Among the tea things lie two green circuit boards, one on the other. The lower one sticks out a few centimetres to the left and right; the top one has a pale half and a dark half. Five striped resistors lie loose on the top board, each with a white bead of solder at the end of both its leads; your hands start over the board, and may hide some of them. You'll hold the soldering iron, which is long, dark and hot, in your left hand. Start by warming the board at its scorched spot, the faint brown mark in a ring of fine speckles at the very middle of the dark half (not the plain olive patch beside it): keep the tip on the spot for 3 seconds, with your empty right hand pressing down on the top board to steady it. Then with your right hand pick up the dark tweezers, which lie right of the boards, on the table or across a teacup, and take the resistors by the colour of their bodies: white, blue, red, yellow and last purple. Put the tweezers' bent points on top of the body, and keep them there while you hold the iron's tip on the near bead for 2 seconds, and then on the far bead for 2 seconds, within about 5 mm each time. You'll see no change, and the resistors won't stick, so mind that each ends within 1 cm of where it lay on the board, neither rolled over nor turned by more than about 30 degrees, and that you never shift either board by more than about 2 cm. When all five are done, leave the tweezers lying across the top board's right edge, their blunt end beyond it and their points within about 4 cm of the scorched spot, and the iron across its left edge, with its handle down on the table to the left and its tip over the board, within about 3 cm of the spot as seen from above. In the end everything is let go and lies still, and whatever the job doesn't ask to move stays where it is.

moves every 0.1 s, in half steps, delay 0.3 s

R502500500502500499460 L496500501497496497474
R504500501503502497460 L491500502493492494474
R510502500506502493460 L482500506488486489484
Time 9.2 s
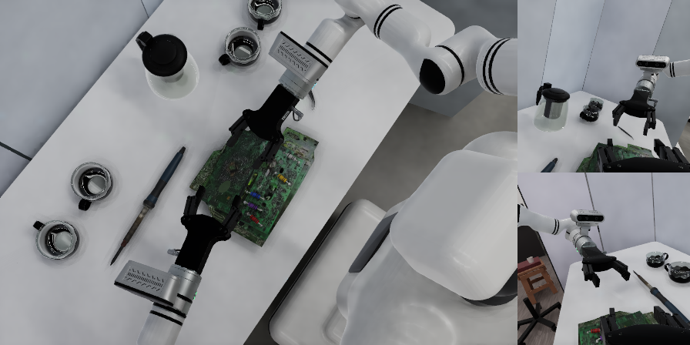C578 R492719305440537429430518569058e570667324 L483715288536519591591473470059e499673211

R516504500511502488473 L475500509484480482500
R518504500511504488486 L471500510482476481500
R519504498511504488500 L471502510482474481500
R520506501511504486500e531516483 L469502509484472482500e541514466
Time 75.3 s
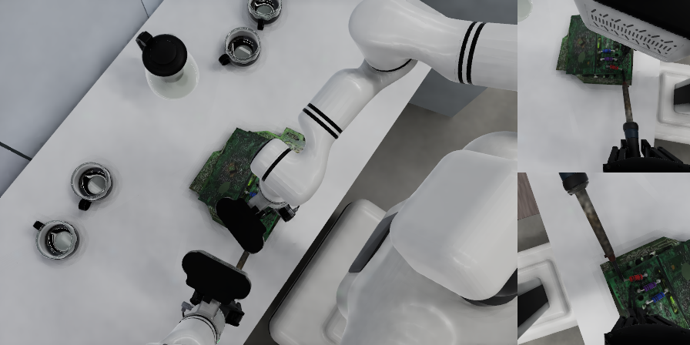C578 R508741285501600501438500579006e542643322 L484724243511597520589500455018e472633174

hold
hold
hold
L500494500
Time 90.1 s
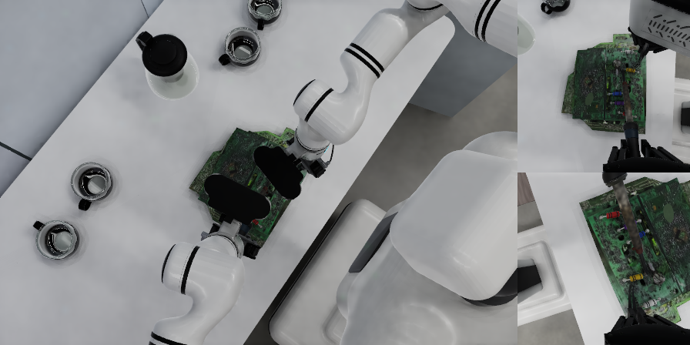C578 R522741306501600501438500579006e556641342 L491725269510597520589500455018e467642202

L500492500
R500490500 L500484500
R500482500 L499476504
R489478493 L491476486
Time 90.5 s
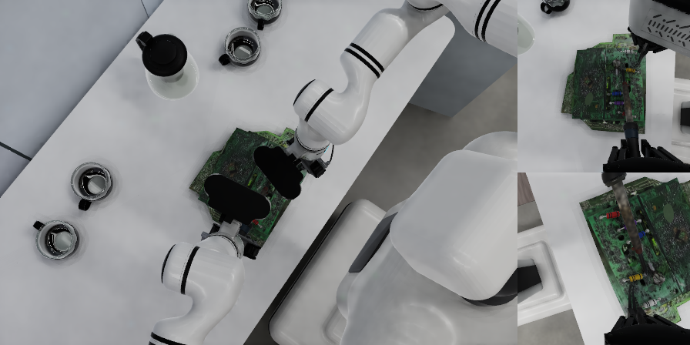C578 R522741306501600501438500579006e556641342 L491725269511597520589499455018e467642202

R480482489 L483478467
R464488471 L474486445
R454492458 L470492437
R454494452 L471494438
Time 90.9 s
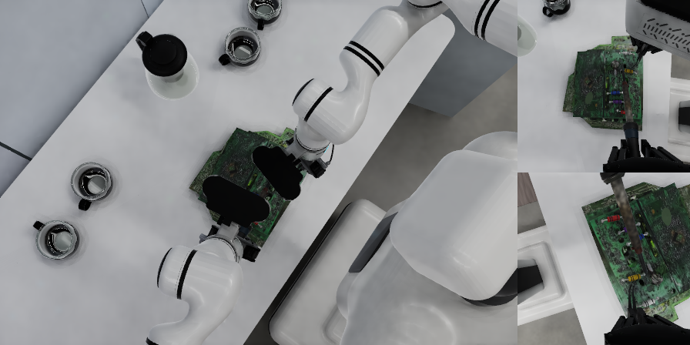C578 R521738304500600501438500579006e553640341 L490721266511597520589500455018e466639197

R460498460 L480498454
R469502468 L487502468e512504466
R475504474 L491504477e512508474
R481502477 L492504482
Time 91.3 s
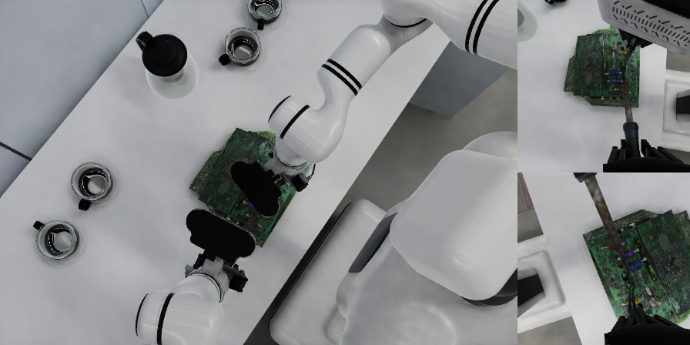C578 R512737297500600501438499579006e547640334 L485720254511597520589500455018e468636186

R486500482 L494500490
R490506489 L498504500
R495510495 L501510502
R497510495 L501512502
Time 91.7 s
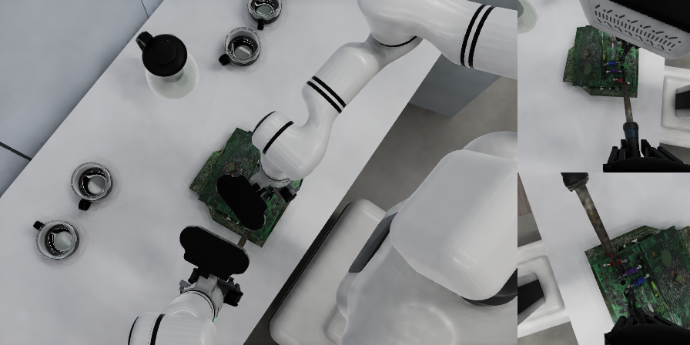C578 R508738293501600501438499579006e543640328 L483721250511597520589500455018e469636181

R499510498 L500512502
R500512500 L499512504
R502508500 L500508502
R502506500 L500504502
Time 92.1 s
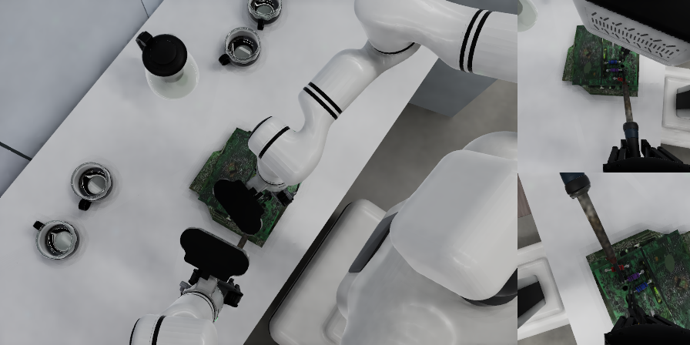C578 R507740292501600501438500579006e543641327 L484723250511597520589500455018e470637181

R500506502 L500504502
R500506502 L500504502
L500504500
Re494490499
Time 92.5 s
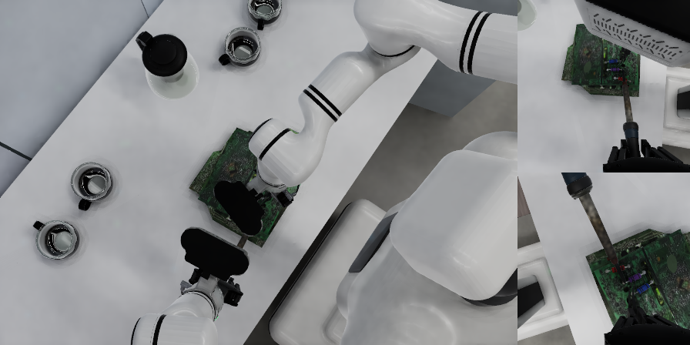C578 R507741292501600501438500579006e543642326 L484724250511597520589500455018e470638181

Re494490501
R497498503
hold
hold
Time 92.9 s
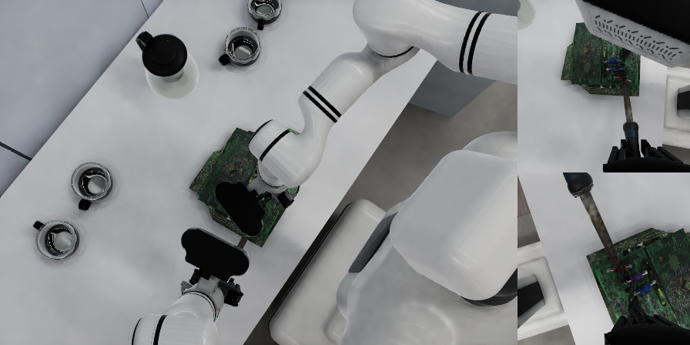C578 R507742292501600501438500578006e543641326 L484725250511597520589500455018e470638181

hold
hold
hold
hold
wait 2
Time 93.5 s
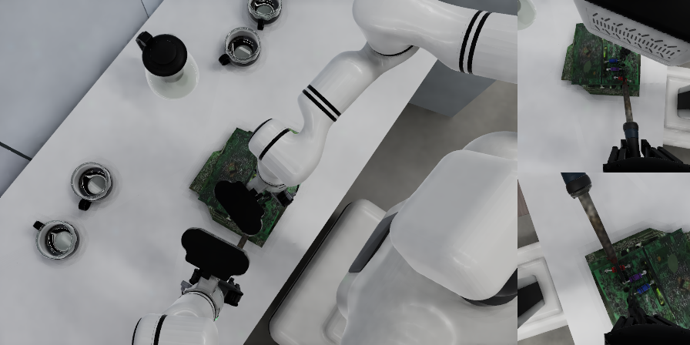C578 R507742292501600501438500579006e542641326 L484725250511597520589500455018e470638181

hold
hold
hold
hold
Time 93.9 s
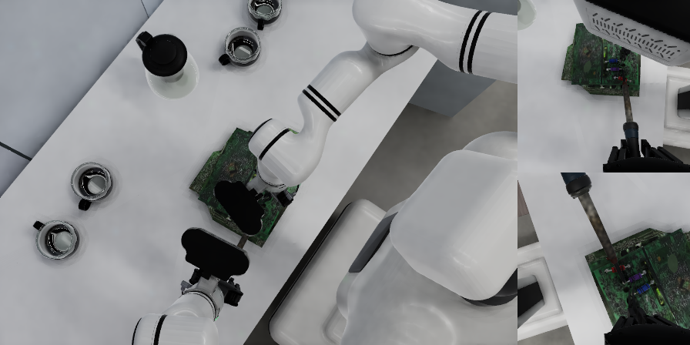C578 R507742292501600501438500579006e542641326 L484725250510597520589500455018e470638181

hold
hold
hold
hold
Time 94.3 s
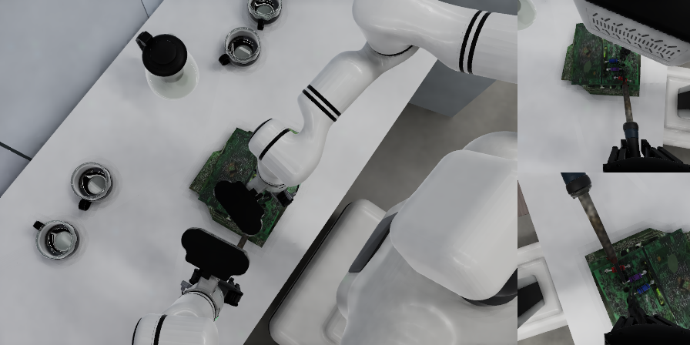C578 R507742292501600501438500579006e542641326 L484725250510597520589500455018e470638181

hold
hold
hold
hold
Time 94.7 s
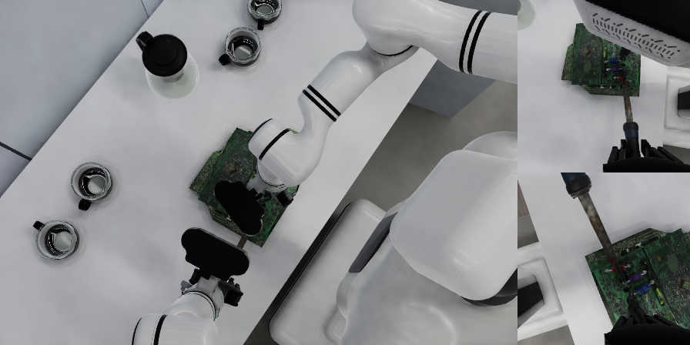C578 R507742292501600501438500579006e542641326 L484725250510597520589500455018e470638181

hold
hold
hold
hold
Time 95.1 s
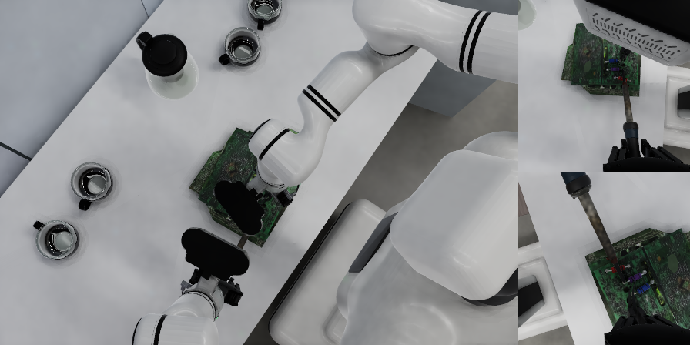C578 R507742292501600501438500579006e542641326 L484725250510597520589500455018e470638181

L500494500
L500486500
L492484498
L486488499
L472492504
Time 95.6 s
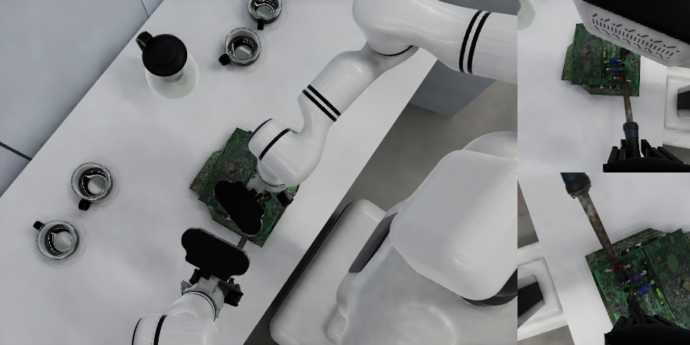C578 R507742292501600501438500579006e542641326 L484724250511597520589500455018e470638181

L465494510
L473494508
L483498512
L486502515
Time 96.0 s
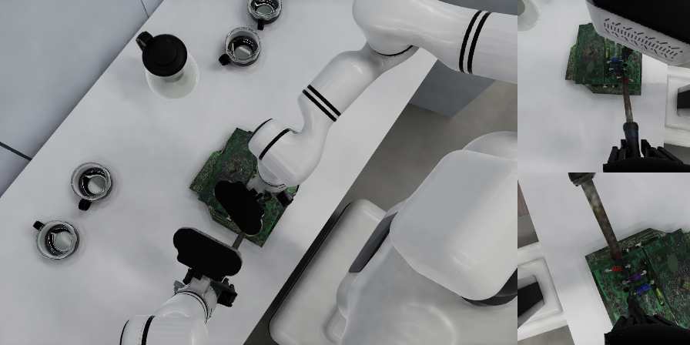C578 R507742292501600501438500579006e542641326 L479722251511597520589500455018e469636182

L486504517
L493502511
L499504506
L503506505
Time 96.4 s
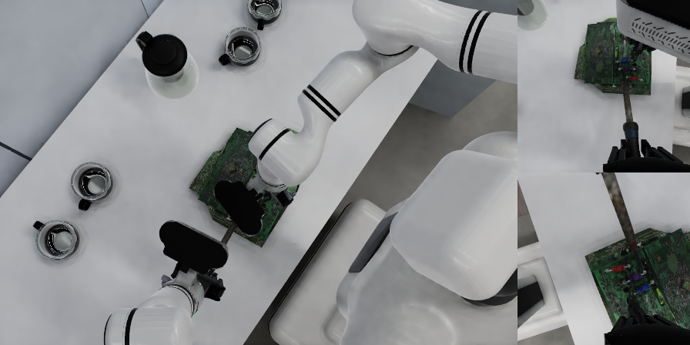C578 R507742292501600501438500579006e542641326 L476722253510597520589500455018e468636184

L501510504
L499512504
L500508502
L500504500
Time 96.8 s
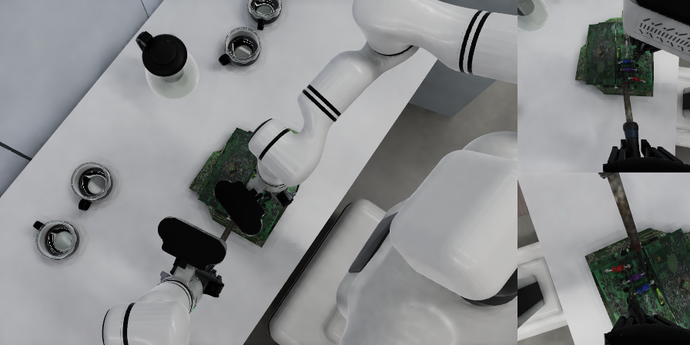C578 R507742292501600501438500579006e542641326 L476724254511597520589500455018e468637185

L500506498
L500506498
L500504498
hold
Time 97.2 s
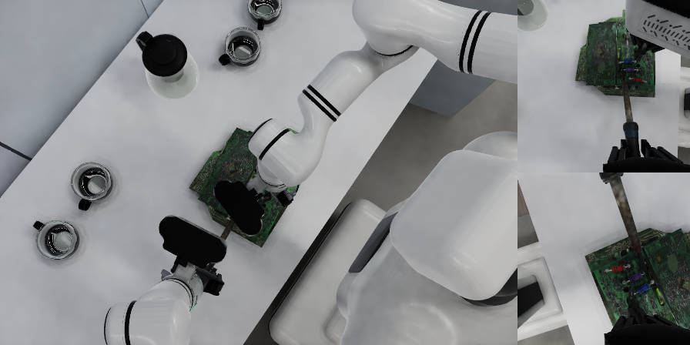C578 R507742292501600501438500579006e542641326 L476725255510597521589500455018e469638185

hold
hold
hold
hold
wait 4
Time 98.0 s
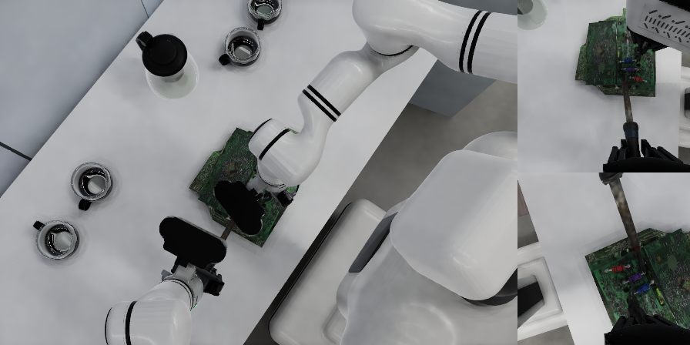C578 R507742292501600501438500579006e542641326 L476725255510597521589500455018e469638185

hold
hold
hold
hold
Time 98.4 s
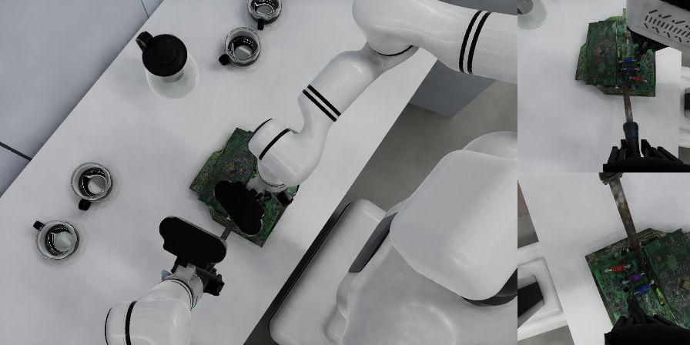C578 R507742292501600501438500579006e542641326 L476725255510597521589500455018e469638185

hold
hold
hold
hold
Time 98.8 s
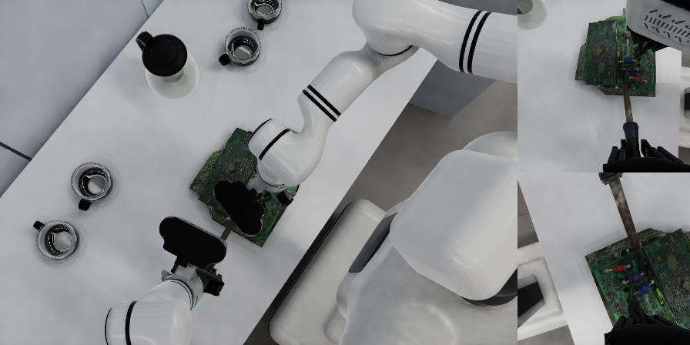C578 R507742292501600501438500579006e542641326 L476725255510597520589500455018e469638185

hold
hold
hold
hold
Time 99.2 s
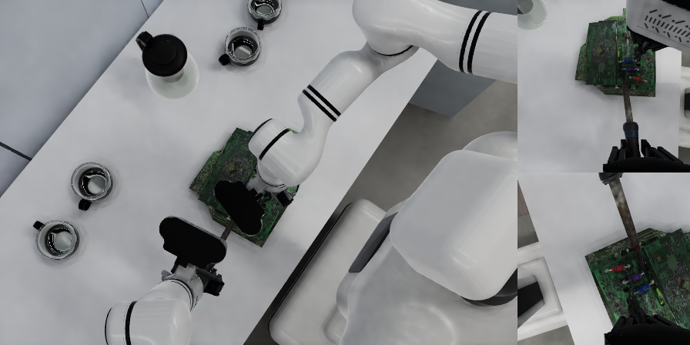C578 R507742292501600501438500579006e542641326 L476725255510597520589500455018e469638185

hold
hold
hold
L500494500
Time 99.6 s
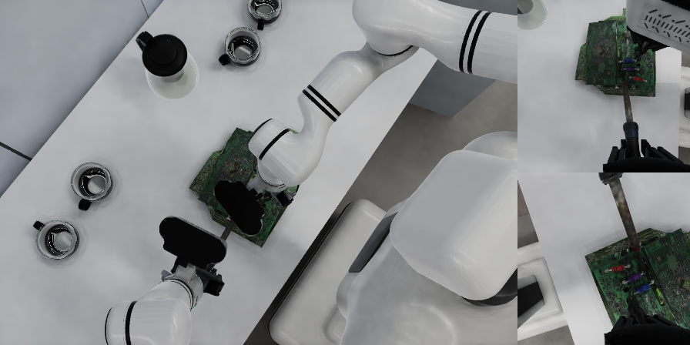C578 R507742292501600501438500579006e542641326 L476725255510597520589500455018e469638185

L500490500
R500498498 L498480501502500500490
R500498498 L494474507506500501490
R500490500 L490486508516504502490
R500484500 L486500509526506502490
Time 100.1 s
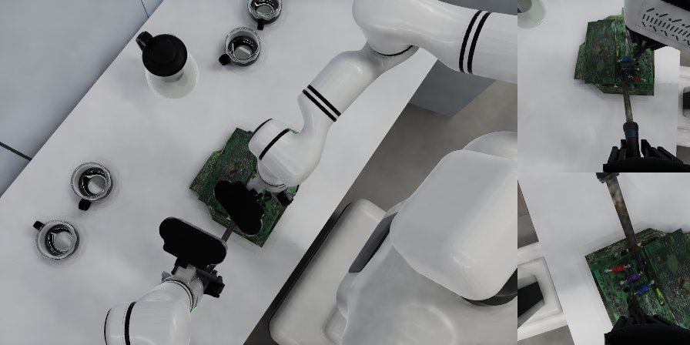C578 R507742292501600501438500579006e542641326 L476724254511597520589499455018e469638183

R494482507498498501495 L482518506533504501490
R492482517496494501495 L481528512536504502490
R486492542493490504495 L479540511535502500490
R478500560490484506495 L479542520537502499490
